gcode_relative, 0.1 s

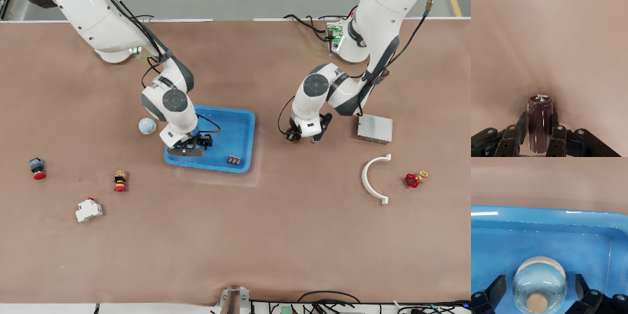R 461 -151 16, -1 0 -100, -4 -100 0, 83. L 407 240 17, 0 0 -100, 87 -49 0, 29. Camera 865 29 1044, -33 -2 -94, -1 100 -1

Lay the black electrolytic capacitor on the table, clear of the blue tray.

T1 G91 G1 X0.0 Y0.0 Z0.0 A0.0 B0.0 C0.0 S83.3
T2 G91 G1 X0.0 Y0.0 Z0.0 A0.0 B0.0 C0.0 S44.2
